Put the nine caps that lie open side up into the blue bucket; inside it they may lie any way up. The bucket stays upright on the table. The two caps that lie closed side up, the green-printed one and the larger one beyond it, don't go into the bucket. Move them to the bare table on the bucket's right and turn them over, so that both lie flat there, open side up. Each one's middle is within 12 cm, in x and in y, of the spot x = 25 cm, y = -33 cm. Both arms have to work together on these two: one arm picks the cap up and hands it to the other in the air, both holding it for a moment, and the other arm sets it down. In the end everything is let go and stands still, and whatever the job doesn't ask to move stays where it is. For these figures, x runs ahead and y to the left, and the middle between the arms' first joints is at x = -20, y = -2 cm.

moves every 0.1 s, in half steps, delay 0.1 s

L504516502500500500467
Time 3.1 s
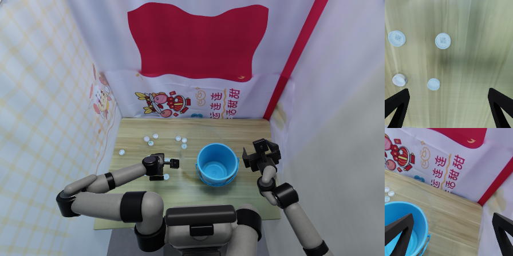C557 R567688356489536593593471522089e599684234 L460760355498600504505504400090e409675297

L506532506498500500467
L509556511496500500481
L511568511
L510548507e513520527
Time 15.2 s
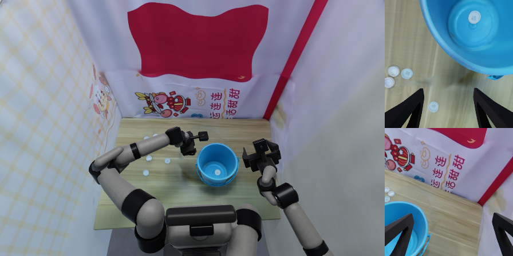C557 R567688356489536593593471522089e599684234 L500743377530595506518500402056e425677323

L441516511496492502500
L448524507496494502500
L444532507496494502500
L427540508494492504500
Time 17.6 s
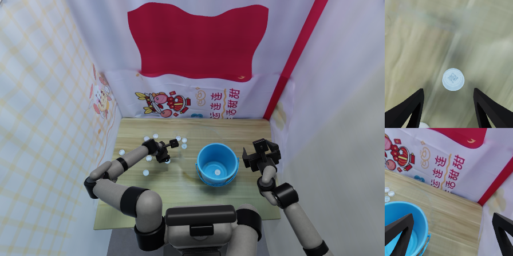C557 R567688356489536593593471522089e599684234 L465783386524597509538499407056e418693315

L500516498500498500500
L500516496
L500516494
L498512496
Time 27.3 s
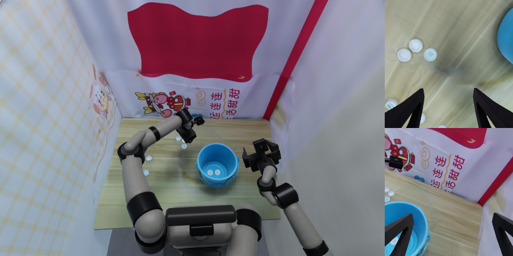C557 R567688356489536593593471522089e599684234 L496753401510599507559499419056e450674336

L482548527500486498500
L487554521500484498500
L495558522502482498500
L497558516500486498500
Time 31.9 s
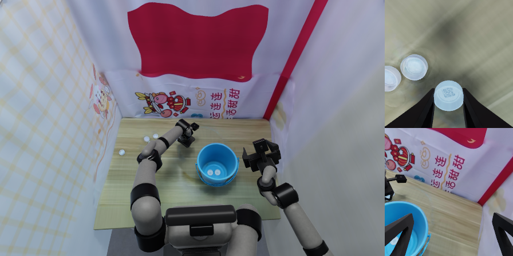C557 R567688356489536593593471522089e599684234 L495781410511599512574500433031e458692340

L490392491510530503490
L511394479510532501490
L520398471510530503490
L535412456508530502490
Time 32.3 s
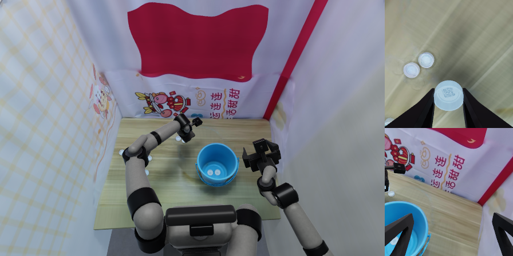C557 R567688356489536593593471522089e599684234 L498760406514597517557506418031e449680337

L547420449508532500490
L551432441508532502490
L553436439508530502490
L557438439510532501490e493466488
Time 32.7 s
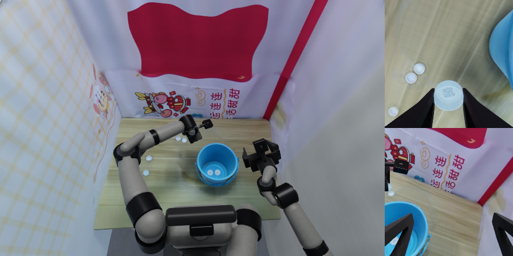C557 R567688356489536593593471522089e599684234 L511744395519596520536512407031e446670334

L557438439510532501490e497466488
L555440441510530503490
L557436445512530503490
L551446451508526502490
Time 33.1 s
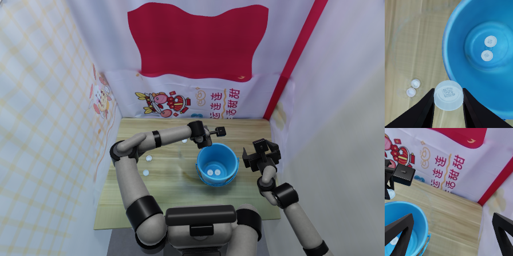C557 R567688356489536593593471522089e599684234 L524733382524595521514518403031e446663332

L544456462506520502490
L521476483506508502490
L509490490
L496500500
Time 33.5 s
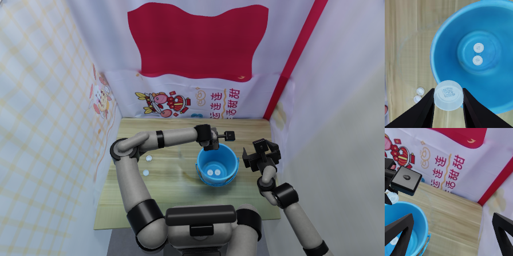C557 R567688356489536593593471522089e599684234 L530727377525594522505521402031e448658331

L496500502
hold
hold
hold
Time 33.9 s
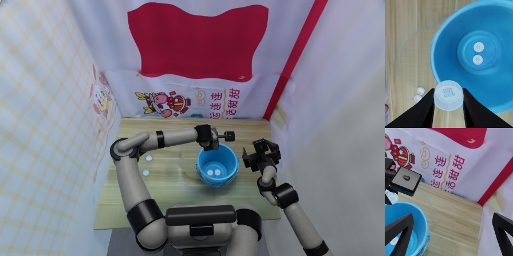C557 R567688356489536593593471522089e599684234 L529727377525594522506521402031e448659331

hold
hold
L502524502e500516506
L508580504498500500490e507554524
L518644497e516602539
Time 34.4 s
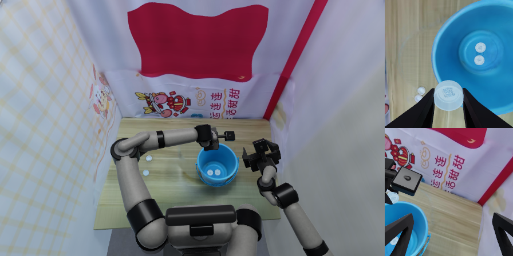C557 R567688356489536593593471522089e599684234 L530731379524594523507522403031e449665333

L525684477e524630537
L540664458e529624528
L540602462e523584513
L525538481e512536505
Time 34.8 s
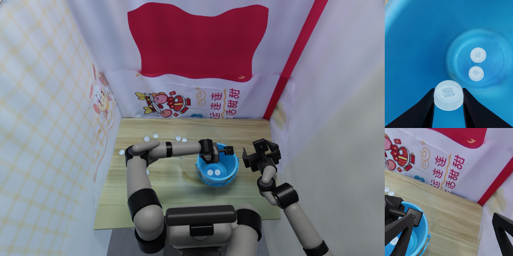C557 R567688356489536593593471522089e599684234 L534764372523595520506519402031e453683338

L510504501
L504498506
L504498504
L504498504
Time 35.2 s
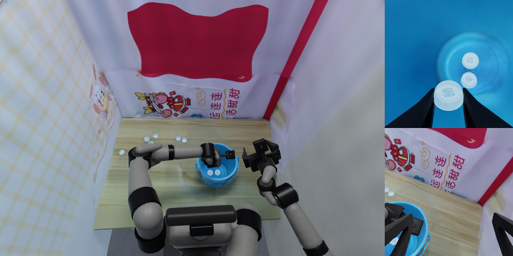C557 R567688356489536593593471522089e599684234 L535764372524595520506519402031e454686338

L504498504
hold
hold
hold
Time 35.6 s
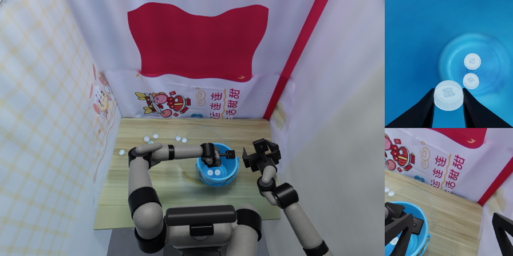C557 R567688356489536593593471522089e599684234 L535764373524595521506520402031e454687338

hold
L500518500
L500536500
L498560496
L496574492
L497570490
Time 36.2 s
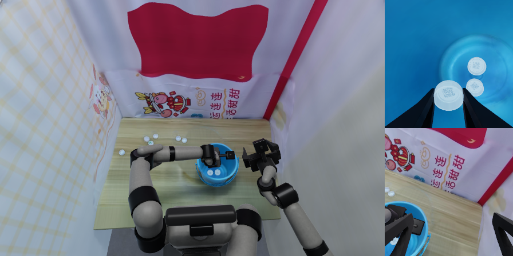C557 R567688356489536593593471522089e599684234 L536773374525594522506521402031e455691338

L498558494
L500548494
L498542494
L498534492
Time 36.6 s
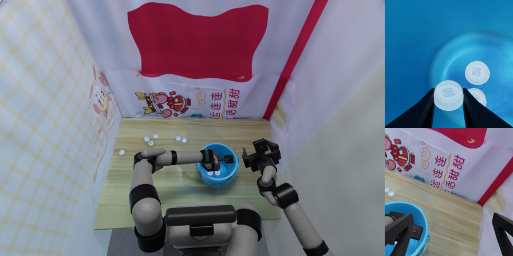C557 R567688356489536593593471522089e599684234 L536782374525594522507521402031e457696338

L498530494
L498518494500502500520
L498506494500502500520
L496482496500500502521
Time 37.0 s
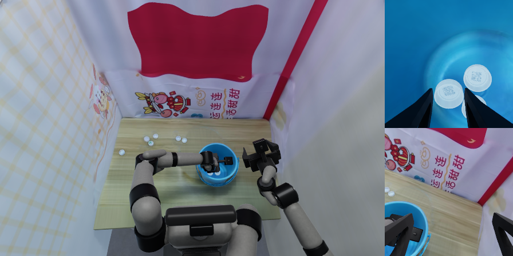C557 R567688356489536593593471522089e599684234 L536785374526594522506521402048e457697338

L496462494500500502509
L494430496
L490408503
L488390505500498504500
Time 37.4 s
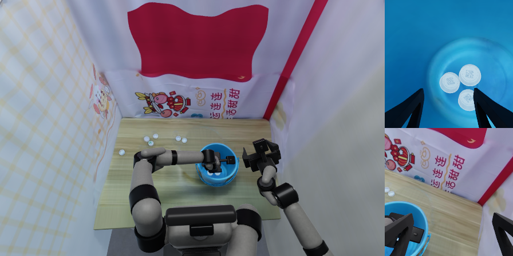C557 R567688356489536593593471522089e599684234 L538772373526594522505521402056e456691338

L486388499496500504500
L476394499492500506500
L462404496490498507500
L434428494490498507500
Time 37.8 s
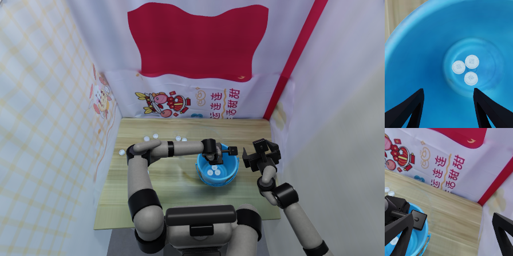C557 R567688356489536593593471522089e599684234 L535750373524595518504518402056e451677337

L416446493490498507500
L406472497492496508500
L414488495494498506500
L418496491492498504500
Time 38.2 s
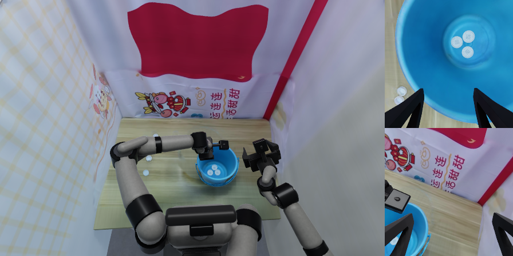C557 R567688356489536593593471522089e599684234 L520742372521597514504513401056e443666331

L438502493494498504500
L438506495496498504500
L429512488494500504500
L417512487492498506500
